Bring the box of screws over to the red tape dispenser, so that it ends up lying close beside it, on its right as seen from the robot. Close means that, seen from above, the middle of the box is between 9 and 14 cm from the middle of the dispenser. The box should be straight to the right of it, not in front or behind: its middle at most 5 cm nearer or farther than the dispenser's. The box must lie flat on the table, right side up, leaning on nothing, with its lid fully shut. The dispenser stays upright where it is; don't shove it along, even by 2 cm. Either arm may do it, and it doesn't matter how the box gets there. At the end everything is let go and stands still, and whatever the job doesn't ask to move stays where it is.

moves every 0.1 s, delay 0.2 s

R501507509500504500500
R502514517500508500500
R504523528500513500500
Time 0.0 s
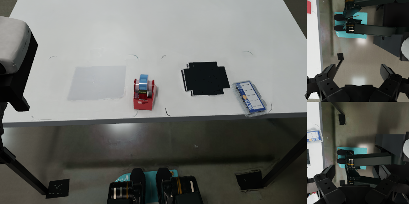C554 R570591305500600501507501400085e576507188 L446591300501600499506499400085e451507181

R505531536499516500500
R506537541498519500500
R506538543497521500500
R505537545497522500500
R504536546497522501500
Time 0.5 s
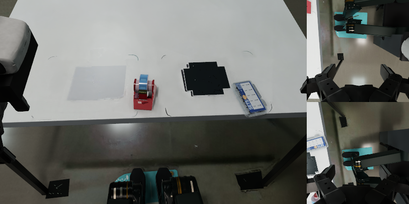C554 R571599315500600503489503401085e575503198 L446591300501600499506499400085e451507181

R504535546498523501500
R503535545498524501500
R503535545498524501500
R503535545499524501500
R503536545499525501500
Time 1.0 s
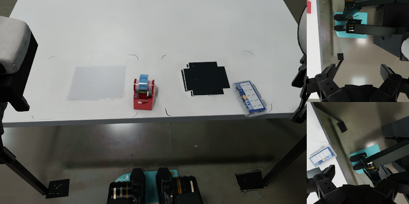C554 R573610329501600502462502407085e573499219 L446591300501600499506499400085e451507181

R504536545499525501500
R504537545499525501500
R505537545499524501500
R505537545499524500500
R506537545499524500500
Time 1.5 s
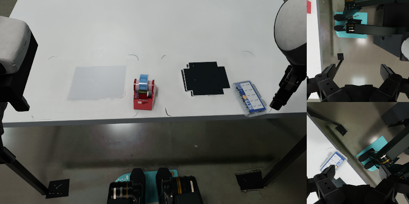C554 R575621343500600501436501423085e574500238 L446591300501600499506499400085e451507181

R506537545499524499500
R508537546499523499500
R509538545499522499500
R510538545500522499500
R510541543500521498500
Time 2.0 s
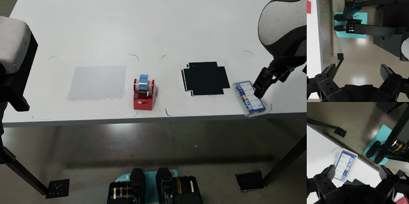C554 R576633358499600500415499448085e576507258 L446591300501600499506499400085e451507181

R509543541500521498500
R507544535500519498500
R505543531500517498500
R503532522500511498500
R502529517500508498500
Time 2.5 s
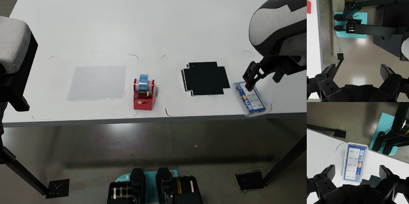C554 R578646369499600500405499470085e577514271 L446591300501600499506499400085e451507181

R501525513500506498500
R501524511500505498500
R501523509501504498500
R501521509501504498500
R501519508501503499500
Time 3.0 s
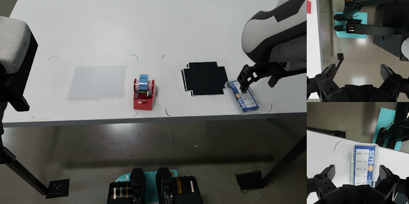C554 R578653372499600500403499476085e577520278 L446591300501600499506499400085e451507181

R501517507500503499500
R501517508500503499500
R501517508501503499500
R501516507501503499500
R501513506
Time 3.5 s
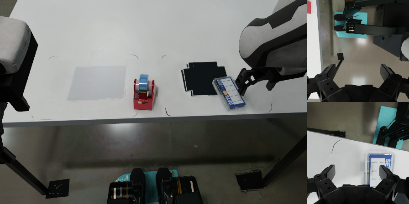C554 R579656373499600499402499478085e577522280 L446591300501600499506499400085e451507181

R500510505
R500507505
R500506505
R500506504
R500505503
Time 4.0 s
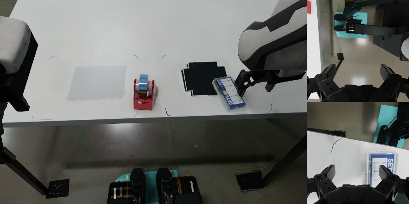C554 R579658373500600500402500479085e577523281 L446591300501600499506499400085e451507181

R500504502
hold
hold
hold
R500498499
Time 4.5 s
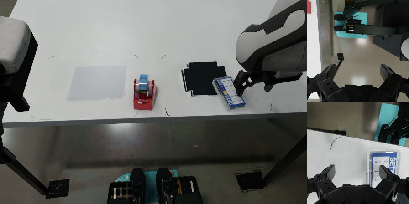C554 R579660374500600500402500480085e576524283 L446591300501600499506499400085e451507181

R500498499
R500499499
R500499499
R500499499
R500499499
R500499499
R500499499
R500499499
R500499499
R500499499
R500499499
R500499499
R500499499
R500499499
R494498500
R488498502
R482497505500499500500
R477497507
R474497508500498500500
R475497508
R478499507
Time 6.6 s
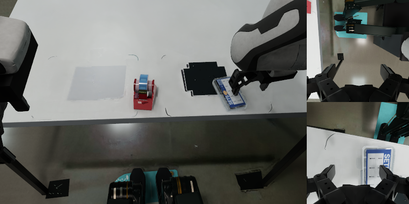C554 R573659376500600502402501479085e575524283 L446591300501600499506499400085e451507181

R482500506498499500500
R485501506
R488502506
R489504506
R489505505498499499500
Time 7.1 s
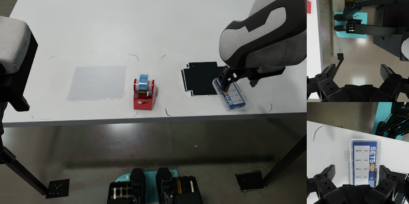C554 R566657378500600502403500477085e572524283 L446591300501600499506499400085e451507181

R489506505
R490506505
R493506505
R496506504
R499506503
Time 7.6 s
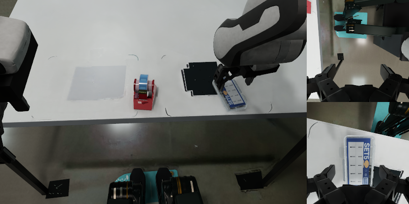C554 R563657378500600502403500477085e571525283 L446591300501600499506499400085e451507181

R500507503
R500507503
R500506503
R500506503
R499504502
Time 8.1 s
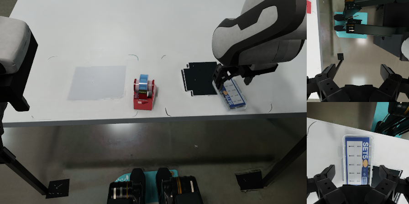C554 R563657379500600501403501477085e571525283 L446591300501600499506499400085e451507181

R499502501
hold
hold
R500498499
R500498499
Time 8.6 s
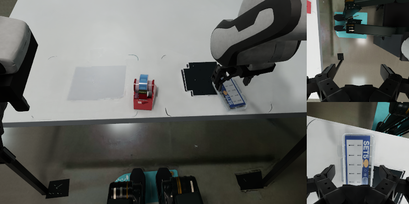C554 R563659380501600500403501476085e571527285 L446591300501600499506499400085e451507181

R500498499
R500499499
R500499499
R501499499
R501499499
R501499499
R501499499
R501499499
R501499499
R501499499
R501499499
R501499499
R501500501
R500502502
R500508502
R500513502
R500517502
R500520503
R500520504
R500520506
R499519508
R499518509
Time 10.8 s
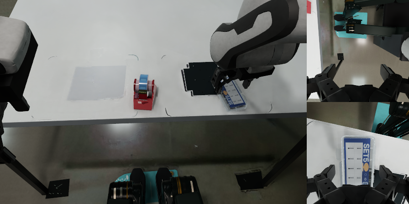C554 R563663378501600498403501477085e571528286 L446591300501600499506499400085e451507181

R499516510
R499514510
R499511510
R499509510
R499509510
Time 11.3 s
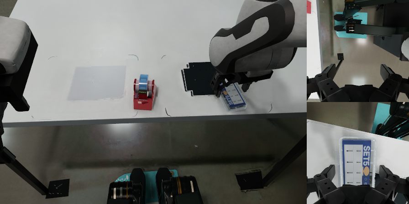C554 R563665378501600498403501477085e571530287 L446591300501600499506499400085e451507181

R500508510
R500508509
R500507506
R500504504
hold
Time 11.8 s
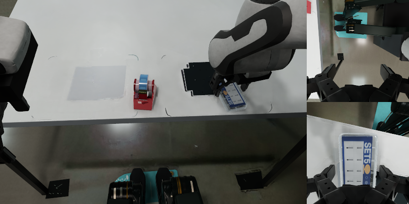C554 R563667380501600500403501477085e571531288 L446591300501600499506499400085e451507181

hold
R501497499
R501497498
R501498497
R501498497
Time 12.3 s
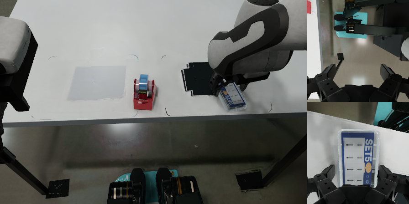C554 R563667381501600500403501477085e571532289 L446591300501600499506499400085e451507181

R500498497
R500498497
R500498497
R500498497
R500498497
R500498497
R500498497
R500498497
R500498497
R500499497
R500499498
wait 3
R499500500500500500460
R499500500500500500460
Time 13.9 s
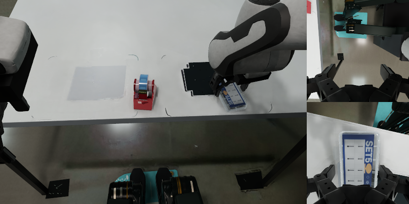C554 R563667380501600500403501476084e570532288 L446591300501600499506499400085e451507181

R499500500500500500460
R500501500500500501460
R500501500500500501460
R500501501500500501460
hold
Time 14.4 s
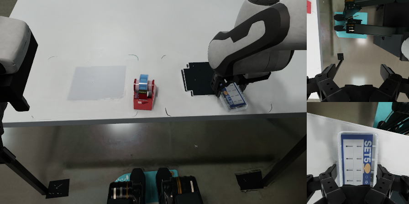C554 R563667380501600500403501476073e570531288 L446591300501600499506499400085e451507181

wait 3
R498492501500499501490
R496482501500498501490
R486475501500494501490
R476468500500491501490
R464471499499488501490
R458477498499486501490
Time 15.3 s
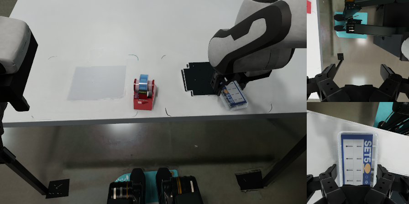C554 R561663381501600501404501471073e570530287 L446591300501600499506499400085e451507181

R455486497499485500490
R455493498499484500490
R457496500499483499490
R458497502499483499490
R459498505500483498490
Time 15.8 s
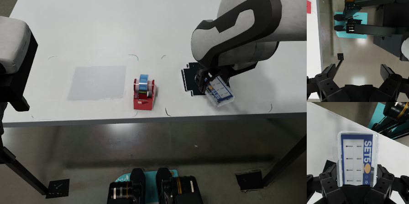C554 R545658379498600500411498454073e567528285 L446591300501600499506499400085e451507181

R459500507500483498490
R462506509500485498490
R465511510500487498490
R477512511500491498490
R484517511500493498490
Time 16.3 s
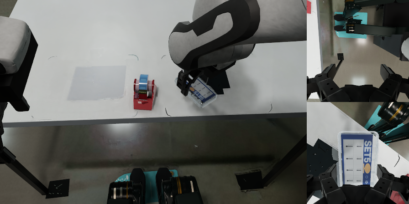C554 R530657377497600499422497438073e563529285 L446591300501600499506499400085e451507181

R490519511500495498490
R492520511500496498490
R492519512500497498490
R491517512501497498490
R491514512501497499490
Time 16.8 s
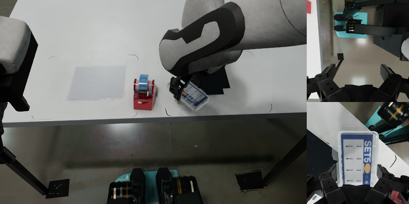C554 R527663377497600497426496433073e561532288 L446591300501600499506499400085e451507181

R491513512502497499490
R491512512502498499490
R491512513502498499490
R492510513502498499490
R493508513503498499490
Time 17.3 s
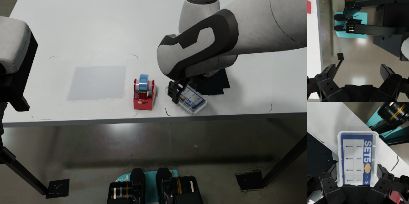C554 R525666377497600496427496432073e560534289 L446591300501600499506499400085e451507181

R494508512502498499490
R494508511502499498490
R494508511
R494508511
R495507510
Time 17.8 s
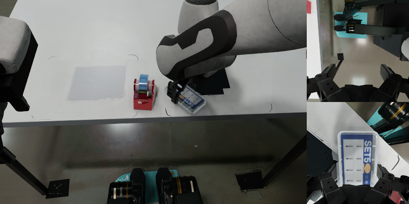C554 R525667378498600497428496431073e560535290 L446591300501600499506499400085e451507181

R496507507
R498507503
R500506500
R501506498
R501506497
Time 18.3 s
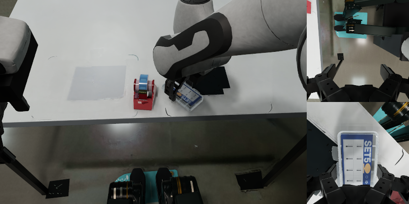C554 R523667381499600499428499431073e559537291 L446591300501600499506499400085e451507181

R501506497
R501505497499500500514
R501503497499500500512
R502497496499500500512
R502489495499500500507
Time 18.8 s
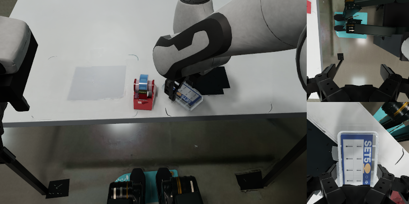C554 R523668381499600499428498431081e559537291 L446591300501600499506499400085e451507181

R502472495
R503458495
R504443493
R505431491
R505429489
